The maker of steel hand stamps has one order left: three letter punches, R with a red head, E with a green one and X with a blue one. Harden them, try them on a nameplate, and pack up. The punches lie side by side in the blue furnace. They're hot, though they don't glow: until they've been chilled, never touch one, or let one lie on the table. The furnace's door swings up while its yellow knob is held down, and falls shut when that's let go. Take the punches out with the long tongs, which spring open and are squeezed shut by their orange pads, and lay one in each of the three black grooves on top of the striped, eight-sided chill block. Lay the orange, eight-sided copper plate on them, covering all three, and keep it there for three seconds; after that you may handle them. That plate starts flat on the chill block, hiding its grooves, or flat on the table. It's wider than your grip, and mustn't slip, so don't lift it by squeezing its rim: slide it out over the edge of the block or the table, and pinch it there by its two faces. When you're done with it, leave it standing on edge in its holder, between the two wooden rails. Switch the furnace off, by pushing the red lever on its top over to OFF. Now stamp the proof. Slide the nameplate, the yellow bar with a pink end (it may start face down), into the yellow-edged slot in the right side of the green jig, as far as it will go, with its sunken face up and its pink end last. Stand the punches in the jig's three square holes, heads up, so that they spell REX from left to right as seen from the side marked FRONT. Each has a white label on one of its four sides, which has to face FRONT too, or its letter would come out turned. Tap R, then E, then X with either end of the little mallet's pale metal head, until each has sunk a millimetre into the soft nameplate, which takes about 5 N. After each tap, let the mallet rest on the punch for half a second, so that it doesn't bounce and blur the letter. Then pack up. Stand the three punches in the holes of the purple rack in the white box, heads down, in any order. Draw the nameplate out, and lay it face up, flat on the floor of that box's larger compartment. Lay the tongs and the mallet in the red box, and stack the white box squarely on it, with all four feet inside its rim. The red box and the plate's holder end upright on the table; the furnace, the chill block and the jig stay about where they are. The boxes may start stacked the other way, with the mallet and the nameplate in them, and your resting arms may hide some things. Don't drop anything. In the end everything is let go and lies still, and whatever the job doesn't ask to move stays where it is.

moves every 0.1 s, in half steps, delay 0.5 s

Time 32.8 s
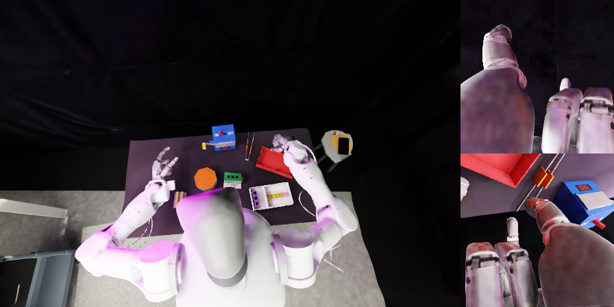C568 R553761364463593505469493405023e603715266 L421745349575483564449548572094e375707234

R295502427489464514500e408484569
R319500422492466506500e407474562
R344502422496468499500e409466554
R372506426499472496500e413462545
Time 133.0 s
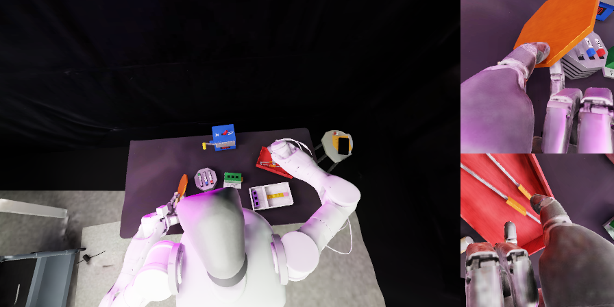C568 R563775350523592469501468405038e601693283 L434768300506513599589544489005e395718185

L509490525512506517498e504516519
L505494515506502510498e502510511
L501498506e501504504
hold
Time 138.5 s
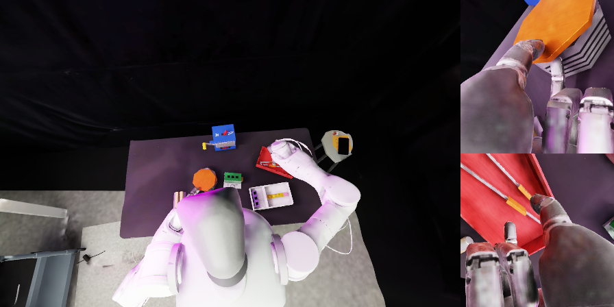C568 R563775350523592469501468405038e601692283 L452782309544506589507599489017e401735199

R490450514
R499488504
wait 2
R497502497e500502498
R489508493501498504500e503510495
R481514485500496510500e504518491
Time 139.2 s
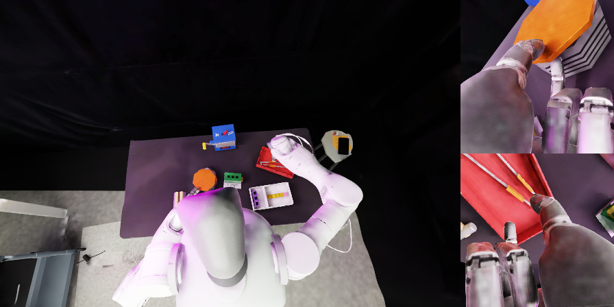C568 R561766352523592469501468405038e601690283 L452782309544506589507599489017e401735200

R473520477497496514500e508526485
R465524473498496516500e507534481
R464526469500496518500e510538474
R466524463499496522500e512540468
R468522462499496522500e514542460
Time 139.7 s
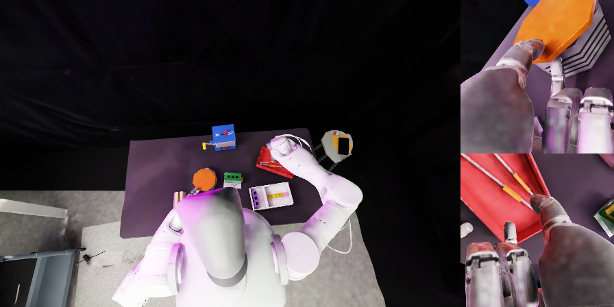C568 R559767351521593470502469405038e602692282 L452782309544506589507599489017e401735200

R474518461501498523500e515540456
R482512463503500523500e516538448
R492508463504500519500e517534444
R502504466506500518500e518528443
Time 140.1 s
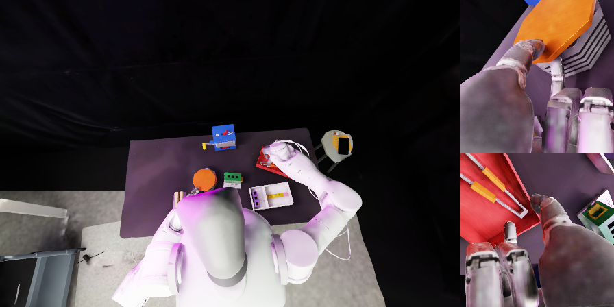C568 R552772345510595469510469406038e604699278 L452782309544506589507599489017e401735200

R510500467506500516500e519520439
R518496467507502512500e517514438
R525494471508502508500e517508438
R529492472509500504500e516502442
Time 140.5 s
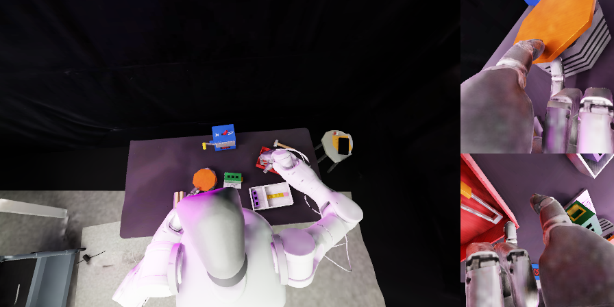C568 R547775337494595471516472405038e607707268 L452782309544506589507599489017e401735200

R531488474510498502500e515496446
R531488474510498502500e514492450
R530488478508498500500e513490456
R527488480507498497500e511488463
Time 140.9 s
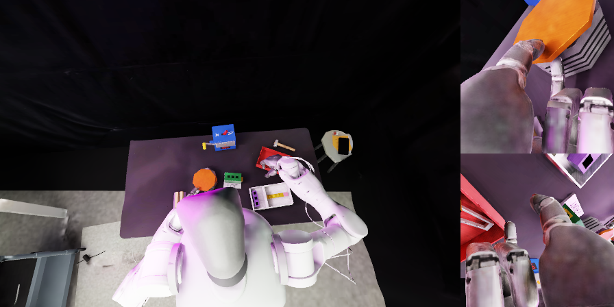C568 R550775331484596476518479404038e610711255 L452782309544506589507599489017e401735200

R523488483507498497500e509488469
R518490486505496497500e508488475
R513492491e504492484
R507496496502498499500e502496490
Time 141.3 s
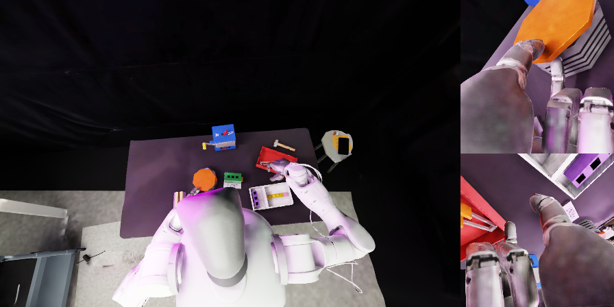C568 R556772326482597483519487403038e613710244 L452782309544506589507599489017e401735200

Re501498494
hold
hold
hold
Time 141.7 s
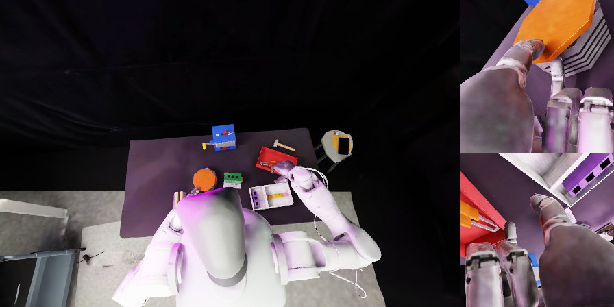C568 R561770323484598487521491403038e615708238 L452782309544506589507599489017e401735200

hold
R499502496501500502500e498504491
R499510487502500509500e493516476
R502522474503502513500e486528454
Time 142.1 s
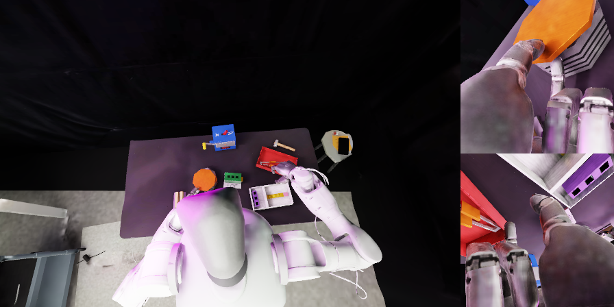C568 R561770322485598488521491403038e615708237 L452782309544506589507599489017e401735200

R516530461503504515500e479532431
R533534446503506513500e475526416
R552536436502510509500e473516407
R561534432499510504500e472504411
R558528438500508500500e476496427
R539518458e484494453
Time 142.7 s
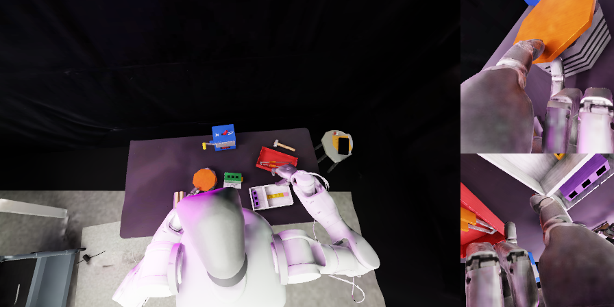C568 R562773318478597490521495402038e613711230 L452782309544506589507599489017e401735200

R517508481e494498482
R503500497
hold
hold
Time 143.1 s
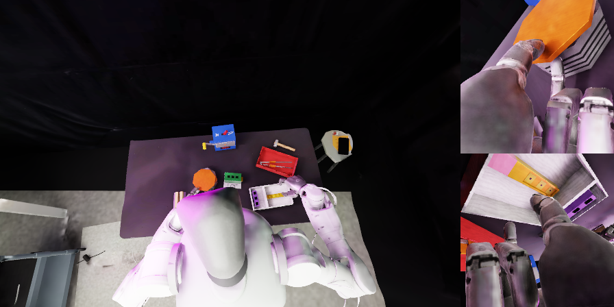C568 R573779306473596493516497401038e608714213 L452782309544506589507599489017e401735200

hold
hold
R502504500499502498496
R502506500
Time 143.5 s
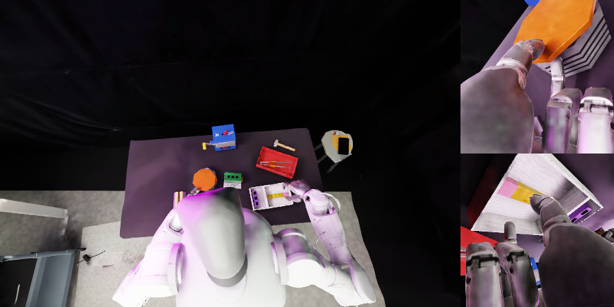C568 R576781302473596494515497401038e607713208 L452782309544506589507599489017e401735200

R500506500e518478512
R500508500e521472515
R500508498
R500506500
R500506500
R500506500e512486511
R502508500e513482513
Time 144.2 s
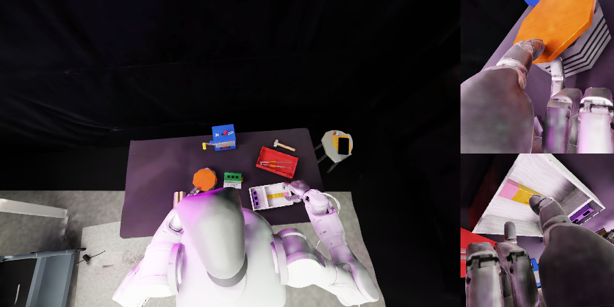C568 R576782302474596493514497401036e608712209 L452782309544506589507599489017e401735200

R502508500
R500506500
R500506502
R500506502
